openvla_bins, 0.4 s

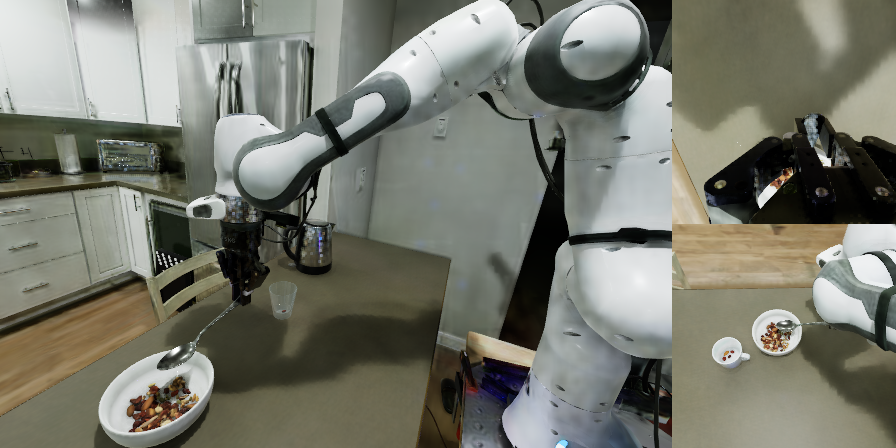R -192 148 569, -10 95 31, 81 25 -52, 19. Camera 497, 8 -95 -31

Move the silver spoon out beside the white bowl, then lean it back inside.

101 146 120 131 104 119 0
